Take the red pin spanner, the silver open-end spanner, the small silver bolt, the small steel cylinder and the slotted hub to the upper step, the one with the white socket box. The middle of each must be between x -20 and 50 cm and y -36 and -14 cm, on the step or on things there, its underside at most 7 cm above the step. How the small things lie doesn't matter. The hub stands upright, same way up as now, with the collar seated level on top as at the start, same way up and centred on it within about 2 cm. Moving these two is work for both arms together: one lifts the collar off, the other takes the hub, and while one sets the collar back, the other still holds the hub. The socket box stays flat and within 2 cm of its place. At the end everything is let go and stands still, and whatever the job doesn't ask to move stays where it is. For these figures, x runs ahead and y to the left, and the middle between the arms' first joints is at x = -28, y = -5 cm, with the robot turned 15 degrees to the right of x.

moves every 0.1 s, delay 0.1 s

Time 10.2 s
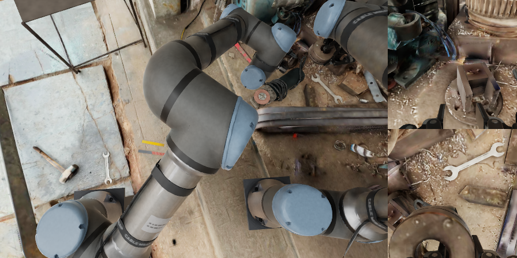C576 R625670356500600500524500403033 L598699380555555563575500434036

L507501500
L504501500
L502501500
hold
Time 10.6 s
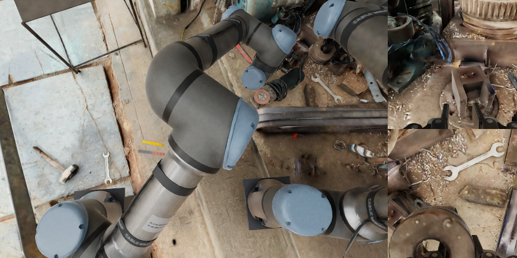C576 R625670356500600500524500403033 L600699380557553563574500433031

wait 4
L503503503
L506506506
L511511511
L515516514
L515516515
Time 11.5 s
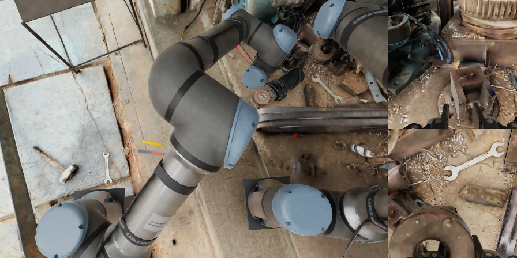C576 R625670356500600500524500403033 L602701382558553562574500432031

L515516515
L512513513
L510510511
L506507507
